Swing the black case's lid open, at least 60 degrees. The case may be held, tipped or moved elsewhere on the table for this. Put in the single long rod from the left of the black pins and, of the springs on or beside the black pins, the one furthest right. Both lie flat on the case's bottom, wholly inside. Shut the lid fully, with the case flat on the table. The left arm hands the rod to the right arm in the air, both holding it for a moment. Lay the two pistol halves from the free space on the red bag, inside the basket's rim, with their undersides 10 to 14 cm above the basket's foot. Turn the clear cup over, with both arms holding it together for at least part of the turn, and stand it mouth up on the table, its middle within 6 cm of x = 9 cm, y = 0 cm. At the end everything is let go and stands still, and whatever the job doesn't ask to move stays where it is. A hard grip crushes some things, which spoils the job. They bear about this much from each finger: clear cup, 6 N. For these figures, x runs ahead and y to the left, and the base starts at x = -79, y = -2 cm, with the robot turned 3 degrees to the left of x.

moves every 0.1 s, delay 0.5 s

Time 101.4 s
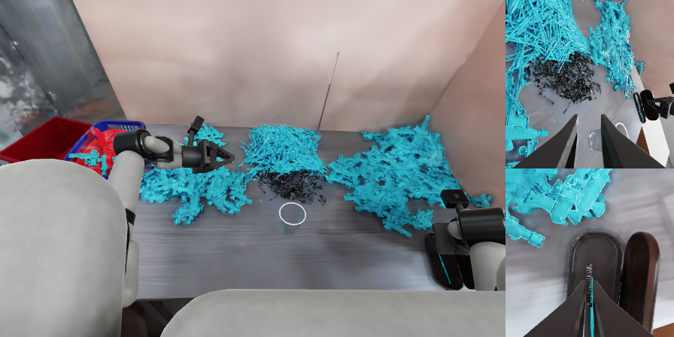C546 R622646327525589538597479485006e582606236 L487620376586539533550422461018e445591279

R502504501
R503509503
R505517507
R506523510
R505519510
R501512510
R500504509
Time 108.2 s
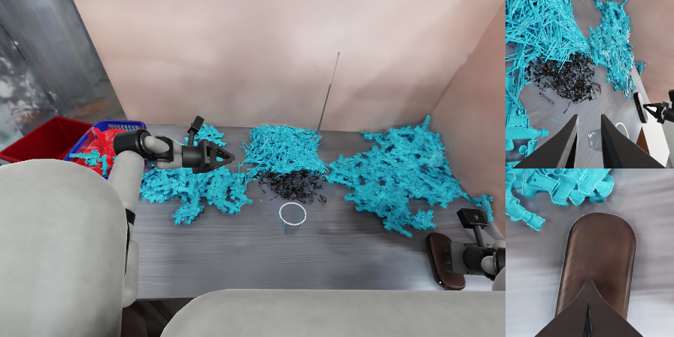C546 R623652321505586552599500490002e576606226 L487620376586539533550422461018e445591279

R495489500
R496492503
R498493504
R498493504
R498493504
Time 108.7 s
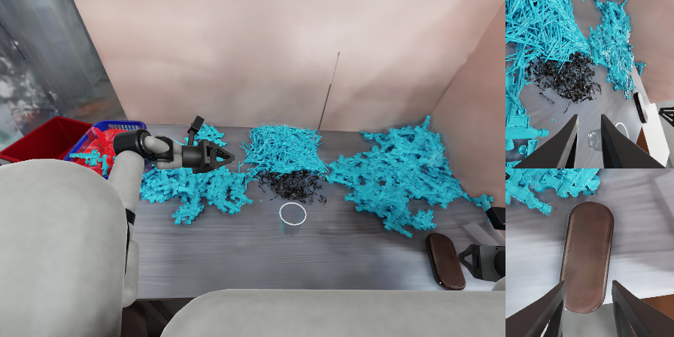C546 R624637312507585551599499488038e577604219 L487620376586539533550422461018e445591279

R497492504
R497494503
R499496502
R500498501
R500498501
hold
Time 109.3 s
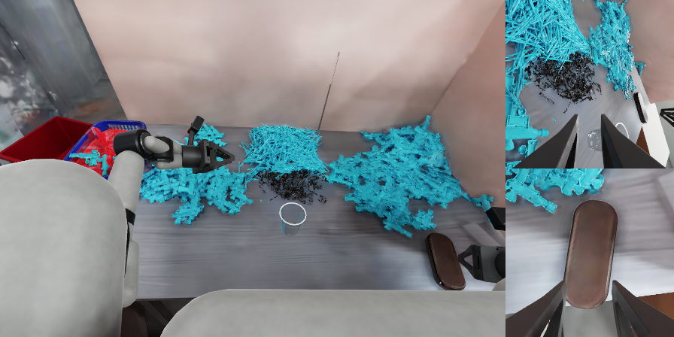C546 R623636311506586552599500489038e578603218 L487620376586539533550422461018e445591279

hold
hold
hold
hold
hold
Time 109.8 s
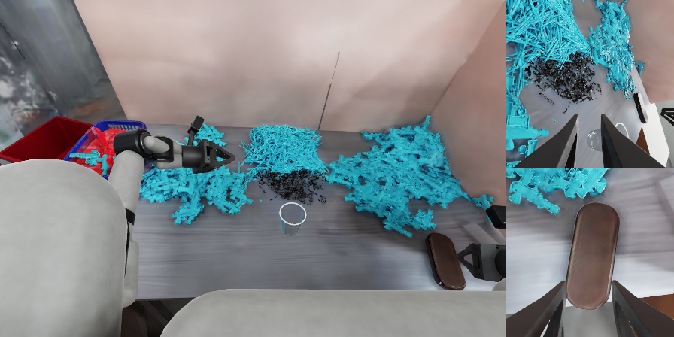C546 R623636311505585552600500490038e578603218 L487620376586539533550422461018e445591279

hold
hold
hold
hold
hold
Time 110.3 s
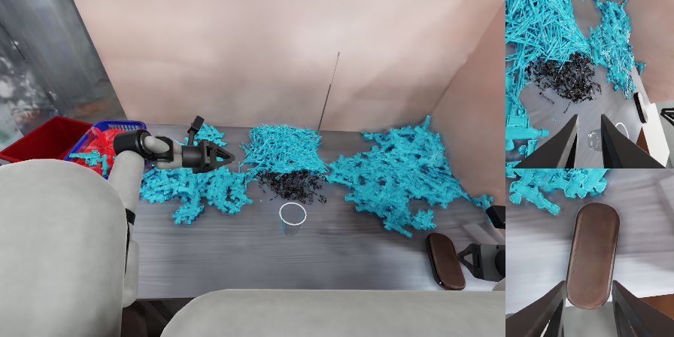C546 R623636311505585552600500490038e578603218 L487620376586539533550422461018e445591279

done
